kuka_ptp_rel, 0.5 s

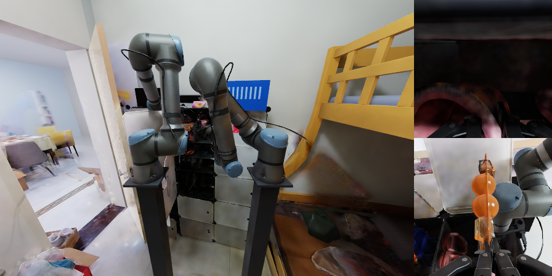R joints 14 -136 -149 103 27 -85, 279 107 190, 74 68 1, 4 -5 100, 3. L joints -79 -101 -120 -145 -73 -178, 651 210 213, 99 -13 -7, -13 -99 0, 22. Camera -562 6 387, 95 0 -30, 0 -100 0

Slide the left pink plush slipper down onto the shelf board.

R: GRIP(0.0)
L: PTP_REL {A1 -0.32, A2 -0.22, A3 -0.16, A4 0.86, A5 -0.69, A6 -0.08}
L: GRIP(26.0)
